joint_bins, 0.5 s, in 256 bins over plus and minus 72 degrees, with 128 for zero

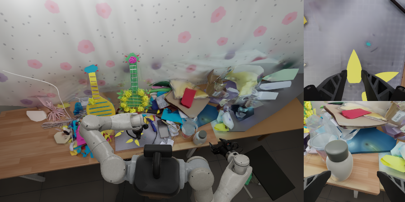R joints -128 -75 150 -121 7 29 73, 253 -410 155, 75 31 -58, 38 -93 0, 82. L joints 176 49 -144 -106 -61 56 -18, 350 148 33, 0 0 -100, -98 -21 0, 24. Camera -153 11 1331, 53 2 -85, 3 -100 -1

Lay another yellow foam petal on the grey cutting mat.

128 128 128 128 128 128 128 255 123 137 141 132 105 119 146 114
